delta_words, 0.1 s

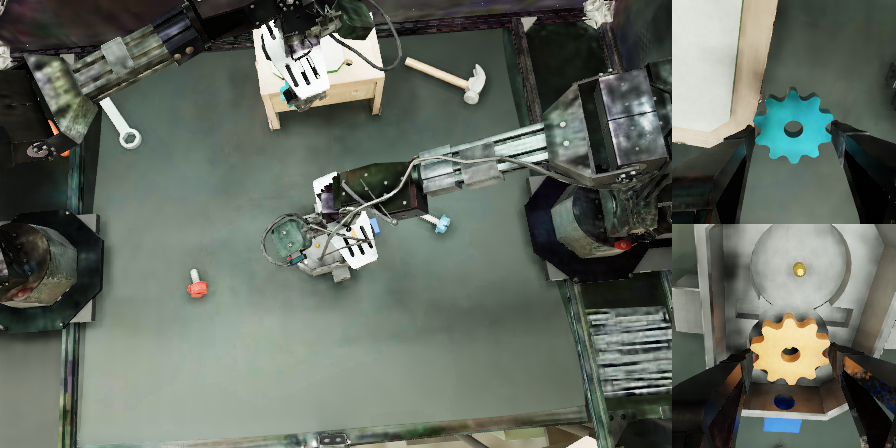R 13 783 189, -1 100 -1, -41 0 91, 51. L -67 642 383, 0 100 0, 40 0 -92, 51. Camera 810, -1 97 26, 100 1 0

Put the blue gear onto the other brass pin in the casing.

R right 0 close 13 L left 2 tipaway 0 close 13
